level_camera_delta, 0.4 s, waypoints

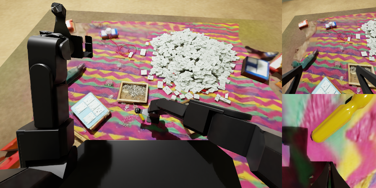R 67 738 244, 0 100 0, 20 0 98, 3. L -240 305 386, -9 55 83, 99 15 1, 99. Base. Camera 751, 0 87 49, 100 1 0

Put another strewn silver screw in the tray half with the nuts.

R515470497499499499497 L500500500500500500499 B500500500
